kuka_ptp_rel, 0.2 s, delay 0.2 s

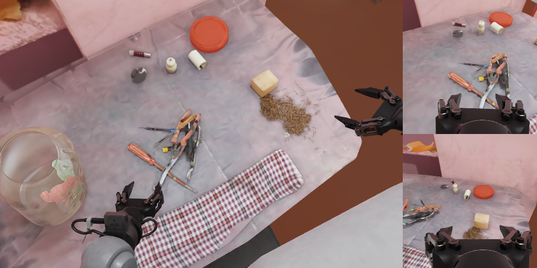R joints 84 -73 -86 116 5 -29 -80, 301 -448 257, 75 33 -56, 40 -92 -1, 89. L joints 65 -44 9 -124 -53 41 -28, 367 66 138, 58 -40 -71, -48 -87 10, 67. Camera 124 30 1110, 29 -15 -95, -45 -89 0

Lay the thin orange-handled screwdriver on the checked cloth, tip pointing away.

L: PTP_REL {A1 -25.18, A2 -14.78, A3 22.62, A4 12.29, A5 -12.04, A6 -0.05, A7 11.44}
L: GRIP(44.3)
